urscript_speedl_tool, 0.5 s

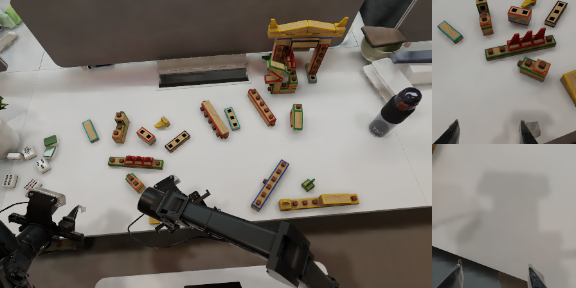R -100 823 201, 3 96 28, 83 -18 52, 50. L -386 687 176, 13 63 77, 96 12 -26, 44. Camera 903, -2 89 46, 100 2 0

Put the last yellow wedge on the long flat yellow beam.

speedl(in_tool([0.080, -0.189, 0.019, 0.04, 0.40, 0.81]), a=5) # right
rq_move(110) # right
speedl(in_tool([-0.059, -0.095, -0.077, 0.18, -0.30, -0.44]), a=5) # left
rq_move(125) # left
